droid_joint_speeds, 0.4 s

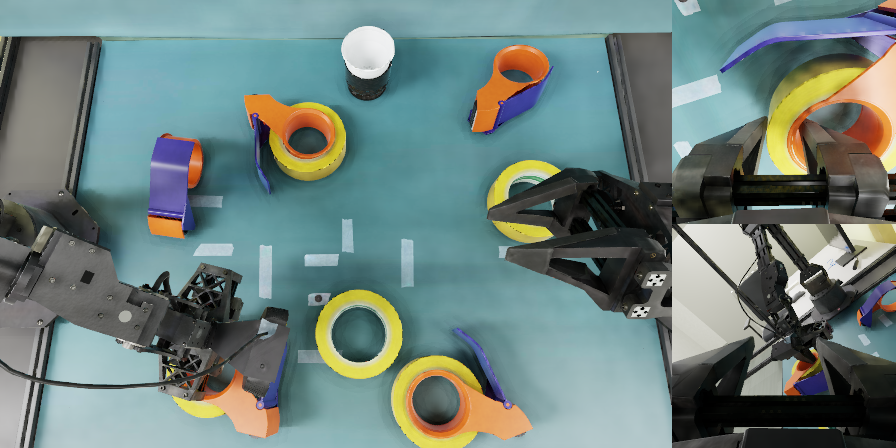R joints 16 -40 64 36 -30 7, -35 -139 302, 1 100 1, 77 0 -64, 54. L joints -21 3 39 1 42 -6, -109 168 46, -3 -11 -99, -97 24 0, 26. Camera -135 -4 679, 28 4 -96, 1 -100 -4

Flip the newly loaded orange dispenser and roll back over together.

[0.00, 0.00, 0.00, 0.00, 0.00, 0.00, 0.12, 0.00, 0.04, 0.01, 0.00, -0.04, 0.01, 0.30]
